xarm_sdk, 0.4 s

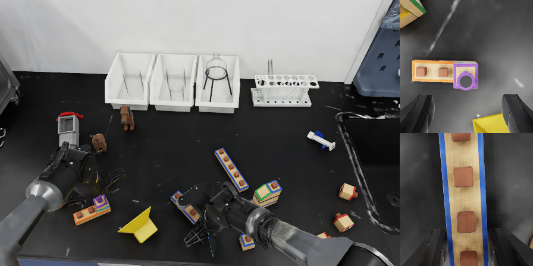R 303 23 25, 19 17 -97, 71 -71 2, 31. L 339 303 110, 23 13 -96, 52 -86 1, 55. Camera -1 24 766, 65 3 -76, 5 -100 0
right.set_servo_cartesian([302.8, 22.7, 24.9, 179.0, -14.7, 45.2])
right.set_gripper_position(267)
left.set_servo_cartesian([338.8, 302.5, 110.2, 179.7, -15.4, 31.3])
left.set_gripper_position(479)

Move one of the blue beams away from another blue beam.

right.set_servo_cartesian([300.9, 21.0, 16.7, 179.6, -12.2, 45.1])
right.set_gripper_position(0)
left.set_servo_cartesian([338.5, 302.4, 110.1, 179.7, -15.4, 31.3])
